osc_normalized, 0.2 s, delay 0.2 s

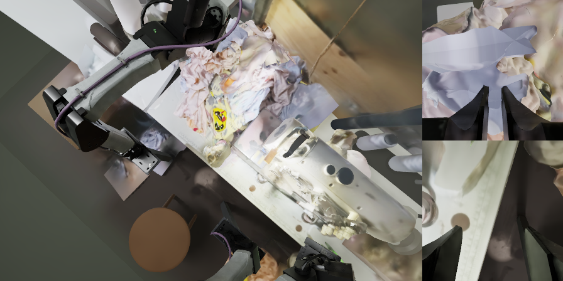R 152 -449 88, 23 -57 -79, -96 -27 -9, 56. L 475 235 265, 86 -10 -49, -12 -99 0, 11. Camera 150 7 806, 11 8 -99, 65 -76 1

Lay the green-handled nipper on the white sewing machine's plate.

[0.032, -0.145, -0.023, -0.058, 0.032, -0.098, -0.28, 0.000, 0.000, 0.000, 0.001, 0.002, -0.004, 1.00]
